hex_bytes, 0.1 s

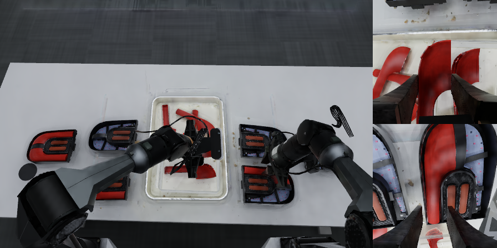R 224 764 223, -26 96 -6, -7 -8 -99, 32. L 28 749 273, 33 91 26, 2 27 -96, 44. Camera 856, -1 90 43, 100 2 0

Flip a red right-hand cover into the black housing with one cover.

800800800800800800ACC8007FB7DA7FB84074AB24
